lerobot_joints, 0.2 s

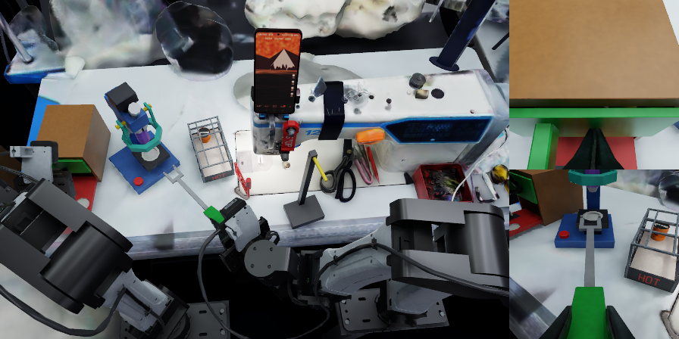R joints 78 90 19 51 37 13, 173 111 110, 75 61 -27, 63 -78 0, 21. L joints 53 95 46 -3 43 41, 314 437 89, 81 -5 -58, -6 -100 0, 0. Camera -105 65 826, 47 -4 -88, -8 -100 0
{"right_j1.pos": 77.6, "right_j2.pos": 89.7, "right_j3.pos": 18.7, "right_j4.pos": 50.9, "right_j5.pos": 36.8, "right_j6.pos": 12.6, "right_grip.pos": 22, "left_j1.pos": 53.0, "left_j2.pos": 95.0, "left_j3.pos": 46.0, "left_j4.pos": -3.2, "left_j5.pos": 43.0, "left_j6.pos": 41.1, "left_grip.pos": 0}

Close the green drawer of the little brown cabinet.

{"right_j1.pos": 82.2, "right_j2.pos": 89.9, "right_j3.pos": 18.5, "right_j4.pos": 44.7, "right_j5.pos": 50.9, "right_j6.pos": 20.2, "right_grip.pos": 0, "left_j1.pos": 55.8, "left_j2.pos": 91.6, "left_j3.pos": 44.5, "left_j4.pos": -12.4, "left_j5.pos": 46.7, "left_j6.pos": 48.1, "left_grip.pos": 0}
